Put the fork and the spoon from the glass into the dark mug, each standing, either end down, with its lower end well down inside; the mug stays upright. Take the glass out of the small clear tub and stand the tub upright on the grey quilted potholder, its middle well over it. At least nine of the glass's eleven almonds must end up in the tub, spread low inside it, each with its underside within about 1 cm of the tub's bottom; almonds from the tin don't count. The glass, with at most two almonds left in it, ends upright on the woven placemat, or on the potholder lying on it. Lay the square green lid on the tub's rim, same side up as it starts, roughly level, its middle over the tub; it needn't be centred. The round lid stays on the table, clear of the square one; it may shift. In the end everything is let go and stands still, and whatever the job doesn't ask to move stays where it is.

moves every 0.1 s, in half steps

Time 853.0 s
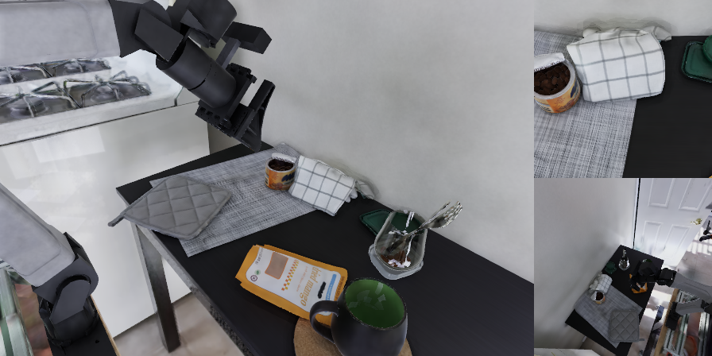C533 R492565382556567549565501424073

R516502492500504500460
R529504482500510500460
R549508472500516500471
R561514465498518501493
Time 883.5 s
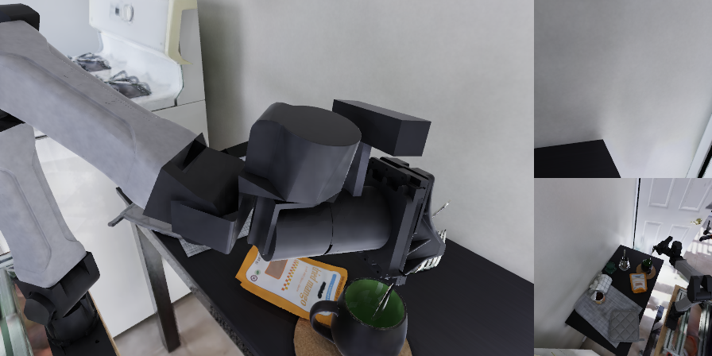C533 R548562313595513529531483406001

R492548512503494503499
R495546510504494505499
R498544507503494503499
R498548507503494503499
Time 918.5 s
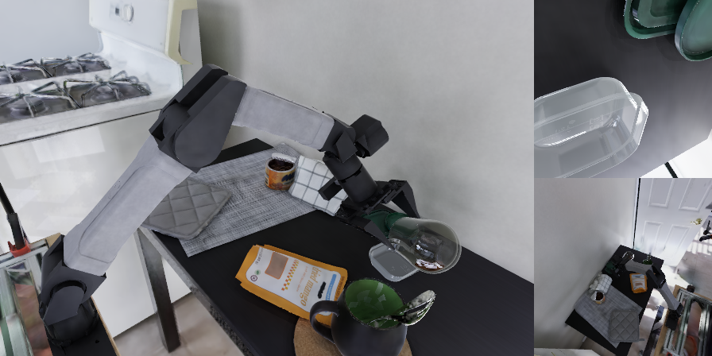C533 R568605365562575476574455550070

R496514495458492508490
R497512497458490508490
R496510495456490509490
R496510495457492511490
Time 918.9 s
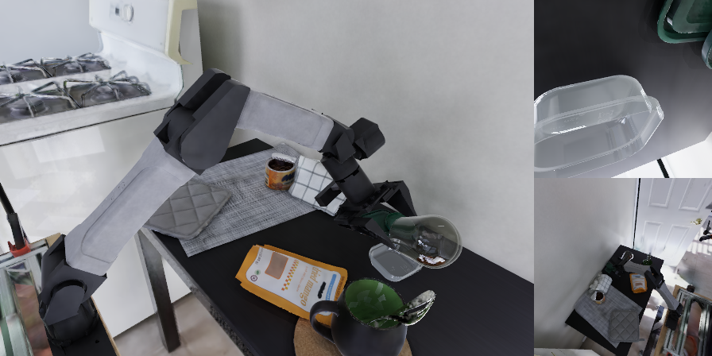C533 R568605365561573469572466560070

R496510495457492511490
R497510497458492508490
R495512498458492508490
R493514498456492509490
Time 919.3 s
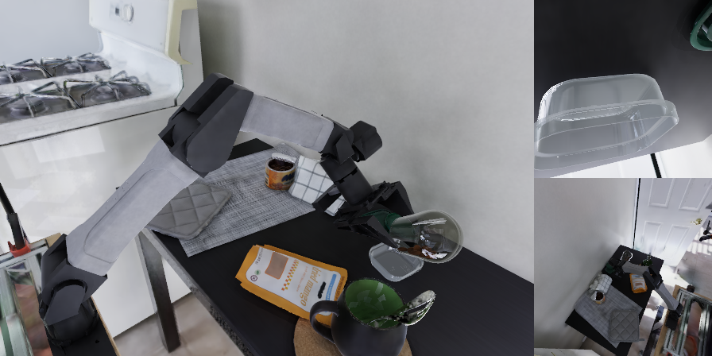C533 R568605366560570462570477568070

R493516498456492509490
R493518498456492509490
R492516497464494508490
R493514494474498506490
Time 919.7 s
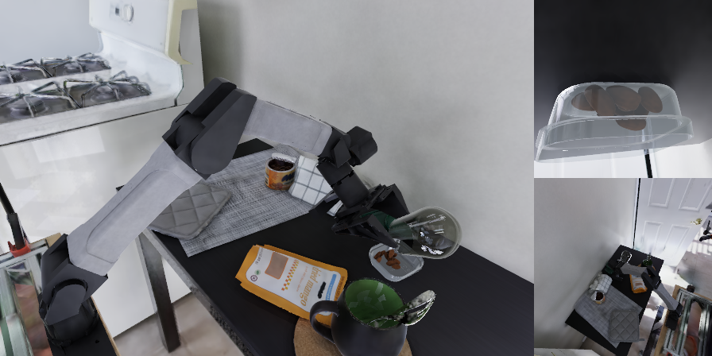C533 R568606366560567456566488574070

R493512494480500504490
R493512494484500504490
R491514495484502504490
R491514495484502504490
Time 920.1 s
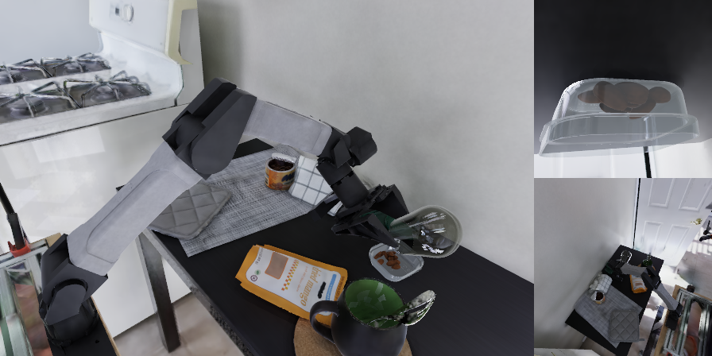C533 R568606366560566454566492574070

R495514498488502503490
R496510500492500501490
hold
R500494500
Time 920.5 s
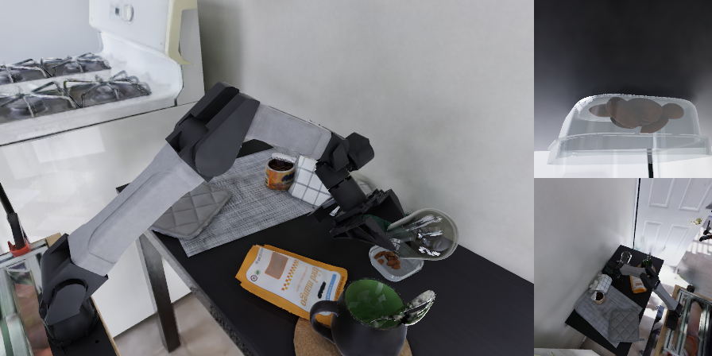C533 R567608366559564451566496575070

hold
hold
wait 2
R500492496511506500490
R501484491520512501490
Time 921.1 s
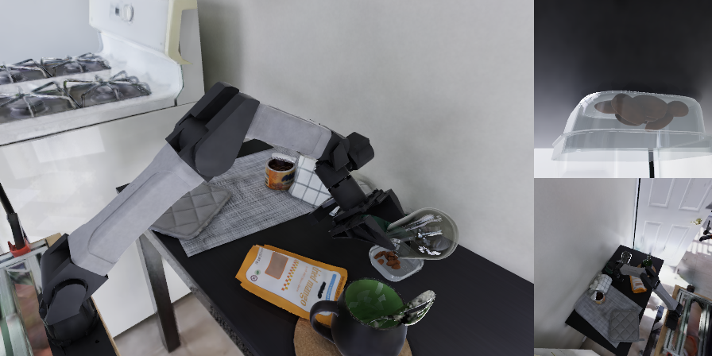C533 R567607365558565450567497574070

R504476494533518498490
R507476495543522494490
R504482494550524495490
R500488489555528498490
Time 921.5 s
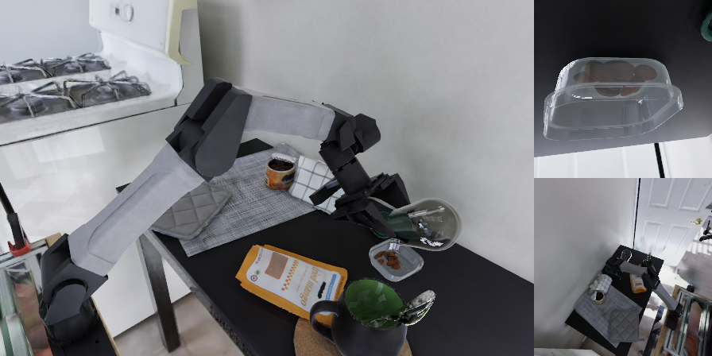C533 R567601367555571457572485568070

R499488487558530499490
R499484492559530496490
R495486498559530496490
R488486503558528499490
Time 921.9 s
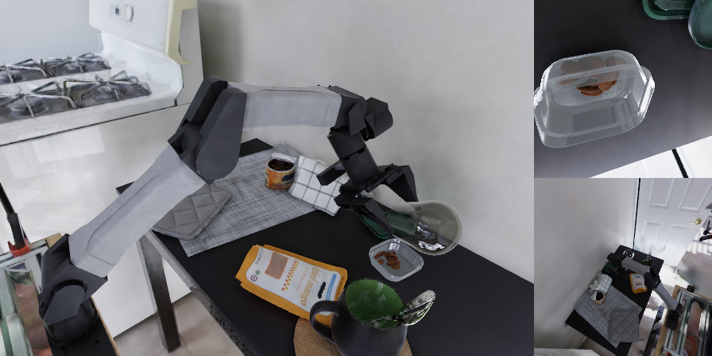C533 R566597366551580469580469551070

R487478505559526498490
R488466507562528495490
R483452507562528493490
R480434510563528490490
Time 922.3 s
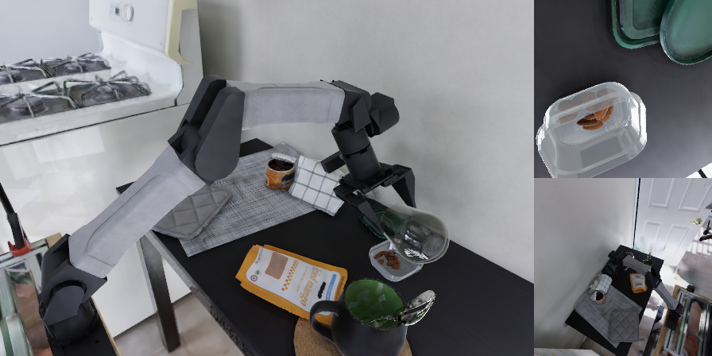C533 R564598369548586483585459532070

R472426515564526488490
R465436520563524490490
R451456528561520495490
R444472537559518498490
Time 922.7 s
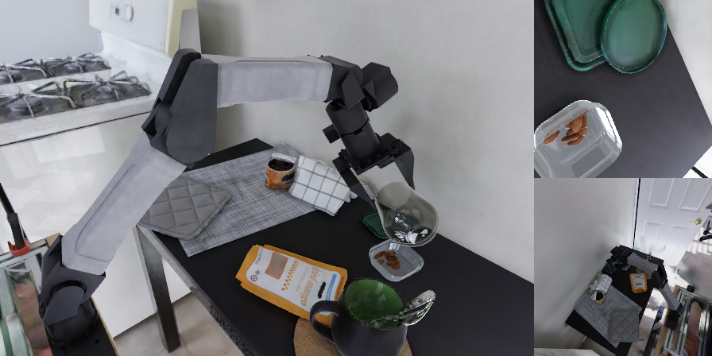C533 R560589373554584501583446509070

R437480542560516500490
R433478543560516500490
R428474552562514499490
R425472560562512499490
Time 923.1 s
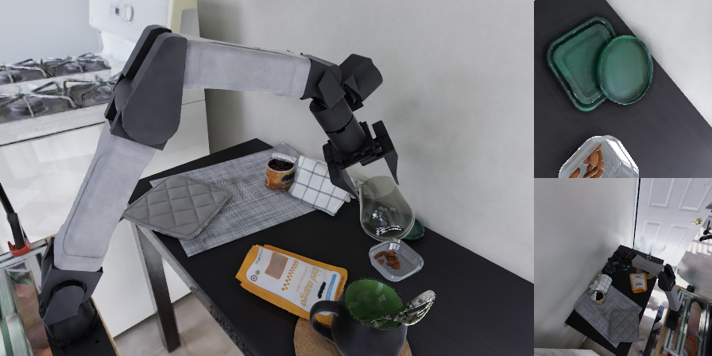C533 R554587378559579518581442486070

R420476564560510500490
R417482563561508502490
R413488562559506503490
R411492563558504505490
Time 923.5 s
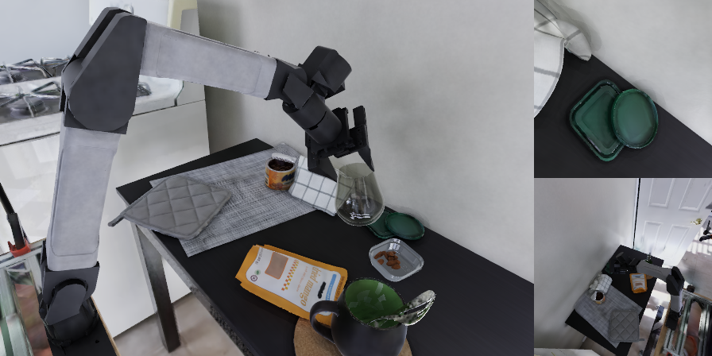C533 R544585388565568534576445466070

R409494564558504505490
R410496566558502505490
R409500564559502507490
R409502559557500508490
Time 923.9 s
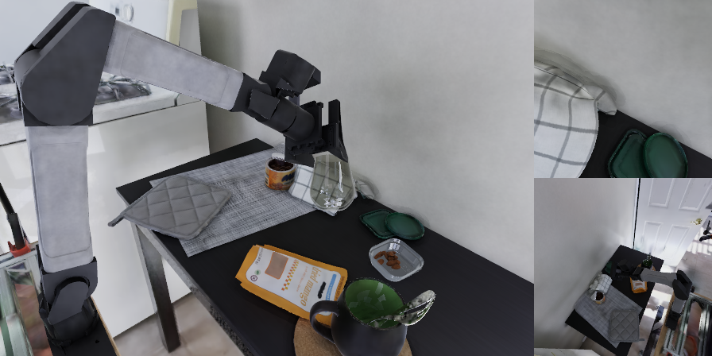C533 R535584397569555547573452451070

R412506556557500508490
R414508555557498508490
R417514552558498510490
R418518547556496510490
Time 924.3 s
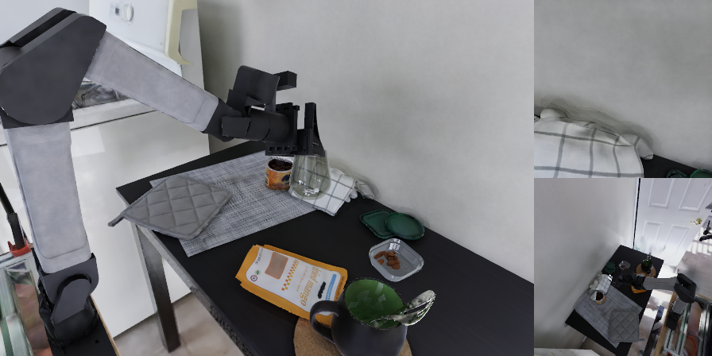C533 R524585408571535561570468437070

R426524540555496513490
R431528533554496511490
R445536524549496511490
R453556516540494514490
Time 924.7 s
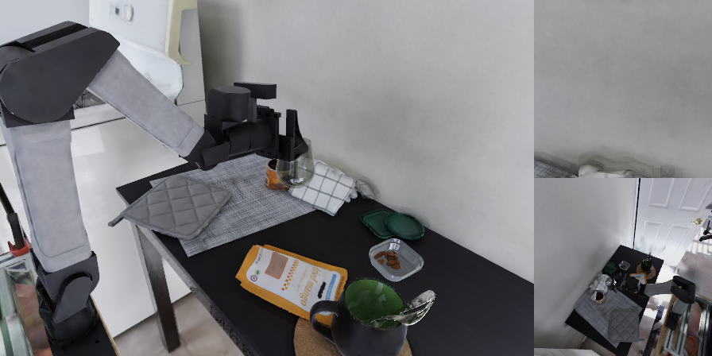C533 R517583415572511569570486430070

R465584505527494519490
R473592496517494521490
R476572494511494517490
R479554495507494512490
